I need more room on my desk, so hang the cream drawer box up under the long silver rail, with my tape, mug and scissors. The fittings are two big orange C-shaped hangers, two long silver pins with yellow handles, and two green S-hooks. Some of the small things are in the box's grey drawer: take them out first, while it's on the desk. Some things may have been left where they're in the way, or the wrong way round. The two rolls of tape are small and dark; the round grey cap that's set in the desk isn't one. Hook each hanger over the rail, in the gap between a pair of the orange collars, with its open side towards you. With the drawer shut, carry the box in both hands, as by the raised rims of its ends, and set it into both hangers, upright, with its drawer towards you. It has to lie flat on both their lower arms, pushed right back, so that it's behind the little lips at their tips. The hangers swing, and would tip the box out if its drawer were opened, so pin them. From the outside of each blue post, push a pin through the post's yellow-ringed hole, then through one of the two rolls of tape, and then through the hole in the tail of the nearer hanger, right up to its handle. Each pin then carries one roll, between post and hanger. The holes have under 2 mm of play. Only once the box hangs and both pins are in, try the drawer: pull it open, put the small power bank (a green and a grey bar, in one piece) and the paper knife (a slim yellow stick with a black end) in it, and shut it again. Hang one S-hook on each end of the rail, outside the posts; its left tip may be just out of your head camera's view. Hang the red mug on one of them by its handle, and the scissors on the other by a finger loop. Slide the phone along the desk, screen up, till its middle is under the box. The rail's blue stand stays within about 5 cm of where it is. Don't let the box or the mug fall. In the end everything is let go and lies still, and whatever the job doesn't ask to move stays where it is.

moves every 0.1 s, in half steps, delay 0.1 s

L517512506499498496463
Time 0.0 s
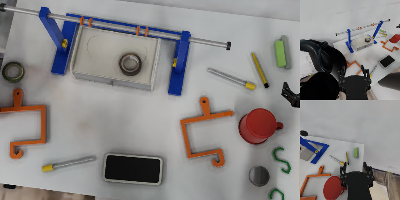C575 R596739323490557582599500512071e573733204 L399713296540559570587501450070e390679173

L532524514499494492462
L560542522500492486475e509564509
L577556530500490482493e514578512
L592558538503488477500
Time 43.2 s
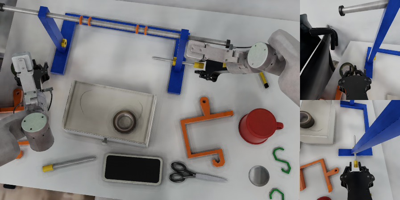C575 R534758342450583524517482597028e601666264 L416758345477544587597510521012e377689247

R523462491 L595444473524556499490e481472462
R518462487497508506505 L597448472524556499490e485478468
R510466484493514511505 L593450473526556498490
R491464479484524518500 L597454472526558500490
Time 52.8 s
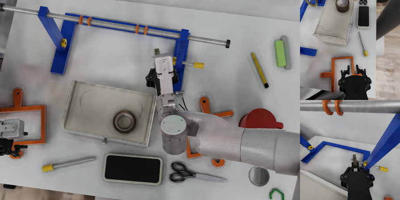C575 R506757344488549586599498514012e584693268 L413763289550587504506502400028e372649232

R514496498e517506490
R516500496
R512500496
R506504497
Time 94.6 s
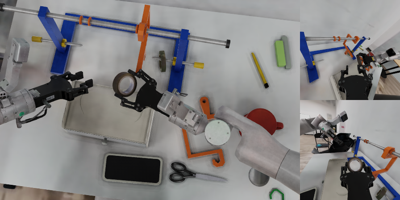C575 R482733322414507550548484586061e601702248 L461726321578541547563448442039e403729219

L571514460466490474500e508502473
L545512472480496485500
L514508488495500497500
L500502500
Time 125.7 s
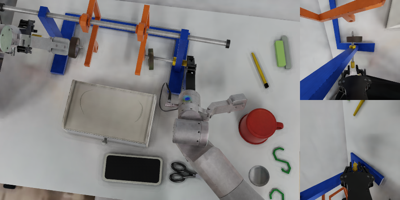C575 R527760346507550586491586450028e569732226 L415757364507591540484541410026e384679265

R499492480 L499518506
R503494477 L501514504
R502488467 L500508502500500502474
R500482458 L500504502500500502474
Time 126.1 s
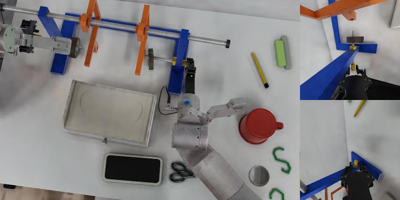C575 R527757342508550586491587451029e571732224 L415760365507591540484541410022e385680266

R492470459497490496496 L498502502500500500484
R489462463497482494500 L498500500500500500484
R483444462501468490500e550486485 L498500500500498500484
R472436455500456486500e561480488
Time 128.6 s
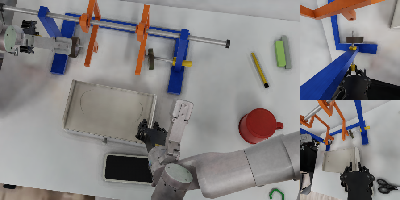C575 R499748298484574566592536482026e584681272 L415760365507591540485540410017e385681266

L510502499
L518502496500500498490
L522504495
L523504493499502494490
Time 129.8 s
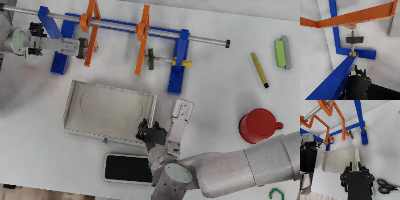C575 R499748299484574566592536482026e584681272 L421761364509591540487540410017e386681267

L518502496499502496490
L520502495
L515502494
L515502494
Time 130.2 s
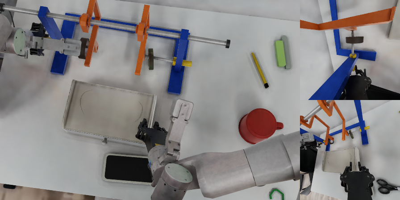C575 R499748299484574566592536482026e584681272 L423761364510591540487541410017e386682267

L514502496
L514502496
L516502496
L518502496
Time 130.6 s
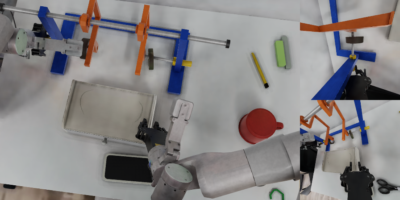C575 R499748299484574566592536482026e584681272 L424761363510591540487541410017e386682267

L520502495497502496490
L518502496
L514500496
L512500496500502500490
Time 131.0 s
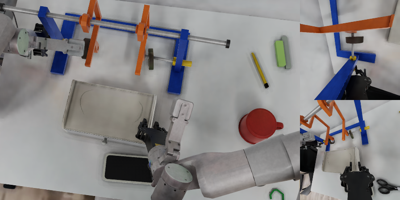C575 R499748299484574566592536482026e584681272 L425761363510591539488541409017e386682267

L510500497
L508500497
L506500497498502502490
L506500497
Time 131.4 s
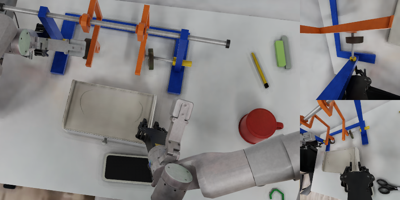C575 R499748299484574566592536482026e584681272 L426761363510591540487541410017e386682267

L506500497
L506500497
L506500497500502502490
L504500497
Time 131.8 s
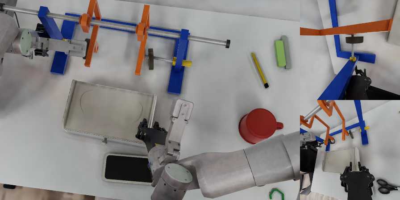C575 R499748299484574566592536482026e584681272 L426761363509591540486541410017e387682268

hold
hold
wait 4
L500500500500500502514
L500500500500500502514
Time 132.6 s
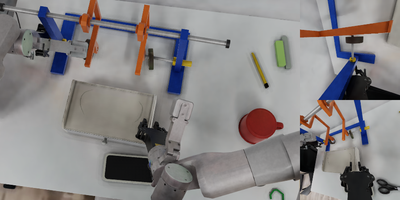C575 R499748299484574566592536482026e584681272 L426761363509591540485541410018e387682268

L500500498498500500511
L502500498
hold
hold
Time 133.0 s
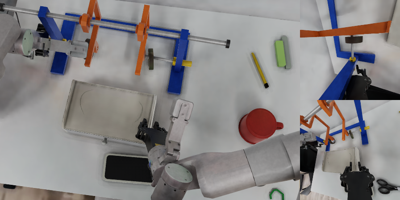C575 R499748299484574566592536482026e584681272 L426761363508592539485540410029e387681268

hold
L499492496
L499484492
L497480492
L497478492
L496466488
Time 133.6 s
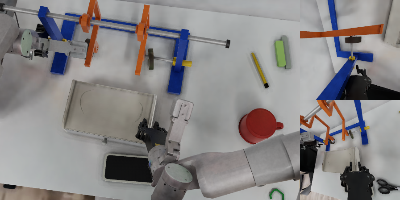C575 R499748299484574566592536482026e584681272 L426758361508592539485540409029e385680267

L494456483
L483450480499492494495
L473450480499484490495
L462446471496472482500
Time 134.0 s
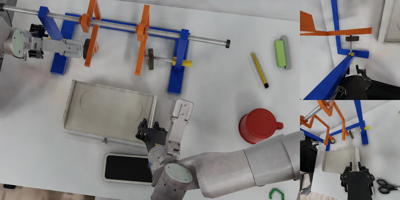C575 R499748299484574566592536482026e584681272 L424750357509592538489539408027e382677262

L458444461493464477500
L459448455492456473500
L469454448490452469500
L478466442488452469500
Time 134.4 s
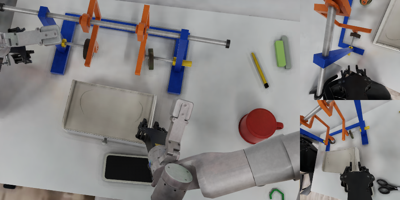C575 R499748299484574566592536482026e584681272 L418740348516592535523531408025e376673253

L486474441490452469500
L497484438490454471500
L501492435488452471500
L515502433486452472500
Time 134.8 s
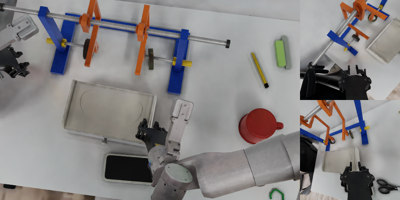C575 R499748299484574566592536482026e584681272 L417734336527590535560513421025e371669240

L521510432486454472500
L535520429488454471500
L539528428488452471500
L550538426486456472500e500460458
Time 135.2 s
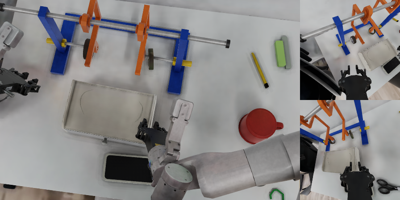C575 R499748299484574566592536482026e584681272 L424736323534586539585490448025e370664228

L557544428486458474500e504460469
L555548434487468480500
L553546446490476483500
L541536464492482489500
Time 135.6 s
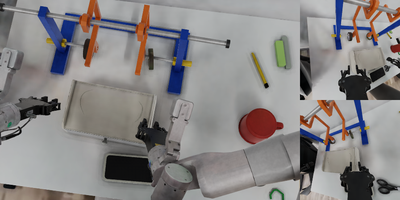C575 R499748299484574566592536482026e584681272 L436743311539581543592470475025e370659223

L534528469493488493500
L518516483497496496500
L507508491
L500502498
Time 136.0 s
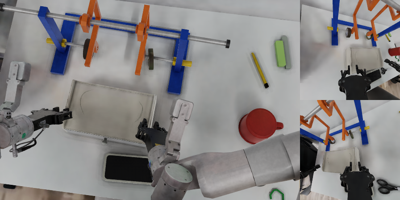C575 R499748299484574566592536482026e584681272 L441748307540581544592465482025e370659224

hold
hold
R501512506 L504514501
R504524512500498500500 L508528503500498500500
R504532516e493488507 L511532505
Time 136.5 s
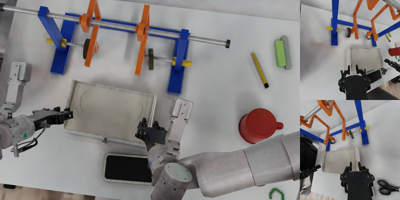C575 R498749299483573566591537483026e584681272 L442749307540581544592464482025e370660225

R504530516e486482512 L509532505
R500514514504500497484 L505522503498500500485
R501510506502500498484 L500516500498500500485
R500506500500500500481 L498508500500500500482
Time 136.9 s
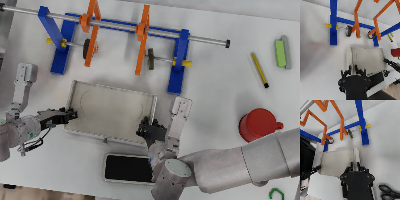C575 R499754302484574566592536482016e582680273 L443754308539581544592465483015e370663229

R496502501500498500489e493486507 L504504497500500498489
R496498499500498502494e493486507 L507500495500500498495
R496498499502498500494 L507500495498500498495
R496498499500498500494 L507500495498502498495
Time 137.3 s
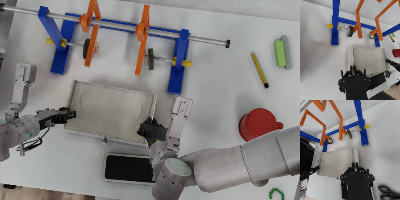C575 R500755302484574566592535482007e582678273 L442755309538581544592465484007e370663229

R496498499 L507500495
R496498499 L507500495
R496498499 L507500495
R496498499 L507500495
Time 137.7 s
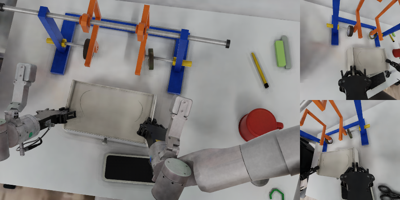C575 R500755302484574566592535482007e582678274 L442755309538581544592465484007e370663229

R496498499 L507500495
R496498499 L507500495
R496498499 L507500495
R496498499 L508500497
R496498499 L508500497
R496498499 L507500495
R496500499 L507500495
R496498499 L508500497
R496498499 L508500497
R496488501 L508488497
R496476501 L508476497
R494474503 L506474501
R495470507e489460512 L505470505
R495466507e489452512 L506468503
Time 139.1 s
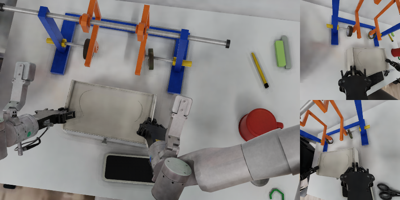C575 R500753301485575564592535482007e582676274 L442752308539582543592465484007e370662227

R493464511506498501494 L505470507
R491466509 L503470508
R491464507 L503468506
R491462511 L501466508
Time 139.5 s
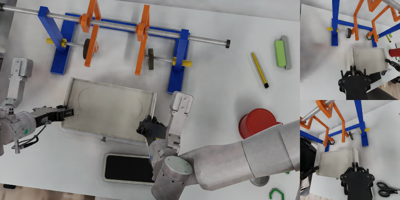C575 R499748302485575565592535482007e581670275 L442747308539582543592465483007e370661226

R491462511 L503466508
R491462511e500472502 L503466508
R491462511e500472500 L503466508
R489460512 L501464508
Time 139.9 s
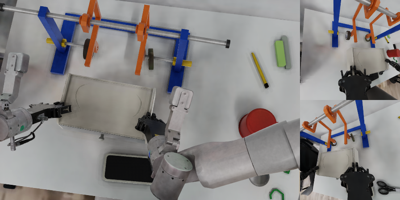C575 R499742303485575565592535482007e581666275 L442741309539582543592465484007e370660224

R491462511 L503466508502498500495
R491464511 L503468508
R493464509 L505468505
R493462509 L505466505
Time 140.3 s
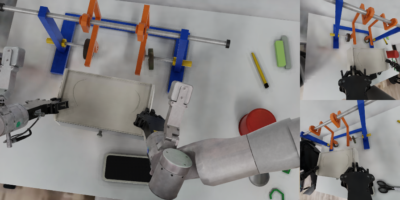C575 R498736304485575565592534482007e582662275 L441736310538582543593465484007e370659222

R493462509 L505464505
R491460509 L503464508e501488494
R493466509 L505470505e501488496
R493468507 L505472503
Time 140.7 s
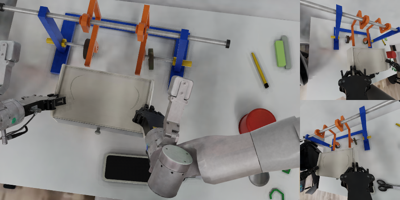C575 R498730305485574565592535482007e582660275 L441730311538582544593466484007e370658221

R493466507 L504470501
R493466507e510498497 L505470503
R495476507e508504497 L506482503
R495488505 L506492501
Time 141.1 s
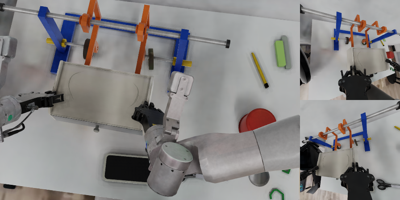C575 R498726306485574565592534482007e583658274 L440725312538582544593466484007e370657221

R494492503 L506496501
R494492503 L506496501
R494492503 L506496501
R494492503 L506496499
R494492503 L506496499
R494492503 L506496499
R494492503 L506496499
R494492503 L506496499
R494492503 L506496501
R494494503 L506496501
R494494503 L506496499
R496494515 L508496511
R500494526 L511496523
R501494534 L512496531
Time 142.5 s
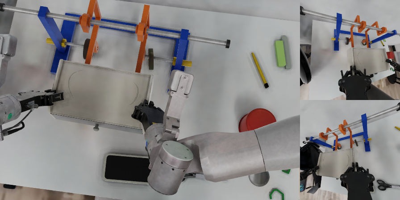C575 R498725307484574565592535483007e584659274 L440725313537582544593466484007e370658222

R500494532 L512496529
R502494530 L512496529
R502494532e515520494 L514496528
R502494532e515524494 L512496529
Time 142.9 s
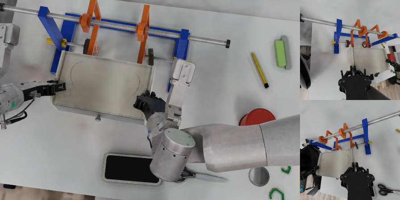C575 R499725313484574565592535483007e586660273 L441725319537582544593466484007e370662228

R502496530 L512496529
R502496530 L512494529
R502496532 L512494529
R502496532 L512494529
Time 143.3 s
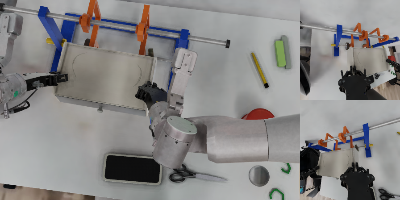C575 R500725319484574565592535483007e588663272 L442725325537582544593466484007e370666234

R502496532e509522495 L514494530
R502496532e509526495 L514494530
R502498528 L514494526
R502498528 L514494528
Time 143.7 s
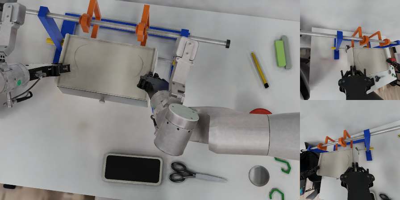C575 R500725325484574566592535483007e589666272 L443725331537582544593466484007e371670240

R502496530 L514494530
R502496532 L514494530
R502496532e503524495 L512492531
R502496530e503528495 L512492529
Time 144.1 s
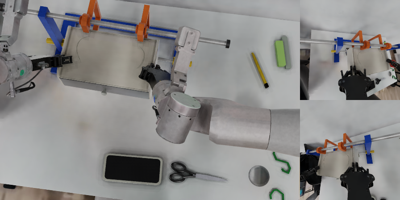C575 R501725330484574566592535483007e589667272 L444726336537582544593466485007e373673245

R502500526 L514494528
R504500528 L514494528
R502498530 L514494528
R502498528 L512494527e513524522
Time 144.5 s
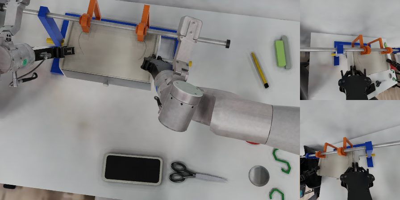C575 R503725336484574566592535483007e589670271 L445726342537582544593466485007e375676250

R501498524e498522498 L511494525e513524520
R500500518e500526498 L513496518
R500504514 L510498515
R500502514 L510496517
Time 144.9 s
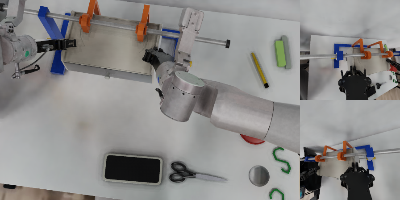C575 R503725341484573566592535483007e589673271 L446726346538582544593466484007e377679254

R498498516 L510494517
R498498514 L508494515
R498498512e498516498 L508494513
R500498512e498518498 L510494513
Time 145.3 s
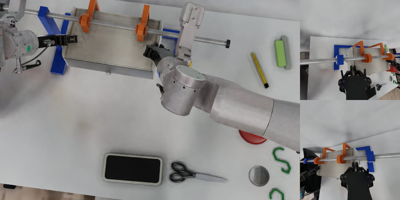C575 R504725344484573566592535483007e588673271 L447726349538582544593466484007e379681256

R497502510 L510496511
R497500506 L507496507
R497498505 L507496507
R499500506 L509496509
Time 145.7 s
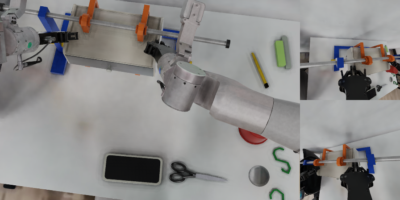C575 R504725345484574566592535483007e588675271 L447726351538582544593466484007e380681258

R497500508 L507496509
R497500508 L507496509
R497498506e498514498 L507496509
R497498506e498516498 L507496509
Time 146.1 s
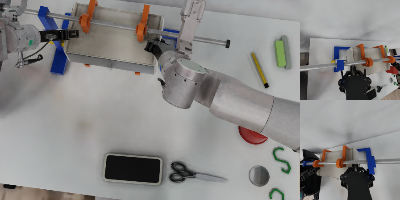C575 R505725347484573566592535483007e588675271 L447726353538582544593466484007e380682259

R497502506 L507496507e501492506
R497500505 L507496505e498490502
R496502503 L506496503
R496504501 L506500503
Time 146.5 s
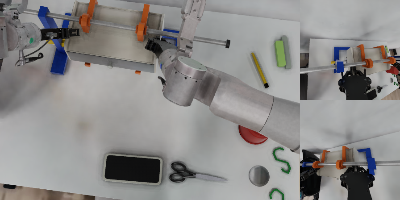C575 R505726348484574566592535483007e587677271 L448726354538582543593466484007e381681260

R496508501 L506504501
R496508501 L506506501
R496508499 L506504499
R496506499 L506504499
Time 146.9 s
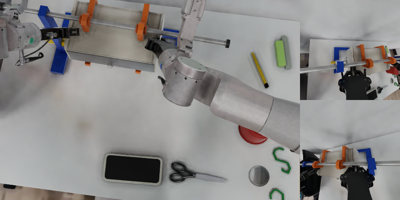C575 R505726348484573566592536483007e587678271 L447726354538581544593466484007e381681260

R496506499 L506502499
R496506499 L506502499
R496506499 L506502499
R496506499 L506502499
R496506499 L506502499
R496506499 L506502499
R496506499 L506502499
R496506499 L506502499
R496506499 L506502499
R496506499 L506502499
R496506499 L506502499
R496506499498498500514 L506502499499500496514
R496506499498498500511 L506502499499500496512
R498504498498498500508 L506500499500500498508
R504504499
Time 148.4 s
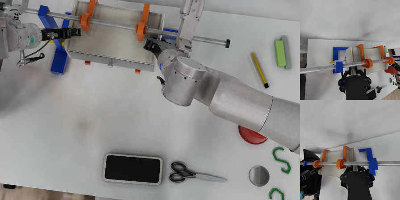C575 R504726348483573566592536484017e587678271 L448727354539581544592464483017e381681260

R504506499
R504506499
R506494487 L493488493
R509482475 L486474484
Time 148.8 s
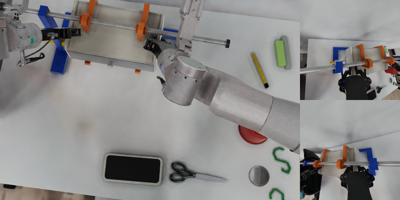C575 R504726348482573566592536484017e588677271 L449727353539581544592464484017e380681259

R509470462 L476462473
R512468456 L471458468
R523480462500500498540 L485466466504496497515
R532492471499500496540 L502472467505492491515
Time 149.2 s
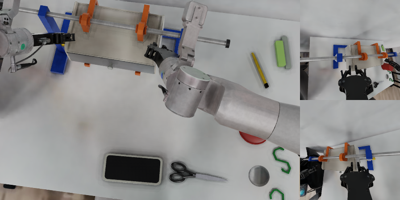C575 R504720340482573565592537485024e591676269 L446720347541580544591463484020e377677253

R565510477497500490531 L526482456505488477510
R586520480494496489513 L541486446507482465500
R615536488494496487500 L545502443508478456500
R630544492494494485500 L545516445510476452500
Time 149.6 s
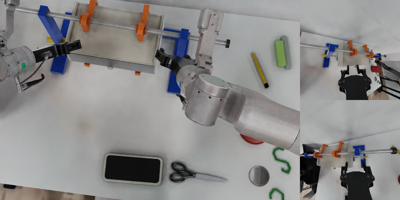C575 R516722336483575564594532488060e600674263 L455714339553566553582443490032e372671242

R639554499492496485500 L536538455509474450500
R640556505492496485500e557512428 L533548463507474451500
R641562511490498483500e544518435 L530566470505474451500
R637566513490500485500 L531574474507476449500
